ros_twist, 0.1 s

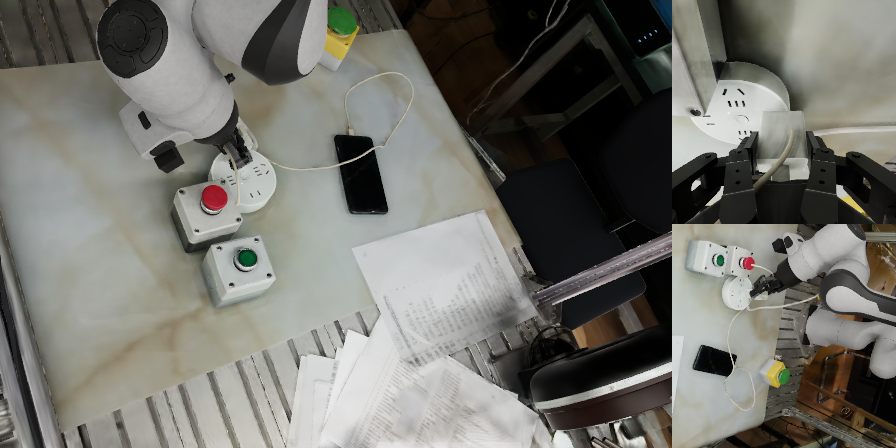R 434 -88 69, -9 55 -83, -99 -14 2, 39. Camera 810 -407 749, -26 51 -82, 40 83 39

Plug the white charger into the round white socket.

twist: {linear: {x: -0.007, y: 0.006, z: 0.009}, angular: {x: 0.02, y: 0.00, z: 0.05}}
gripper: {position: 0.064}
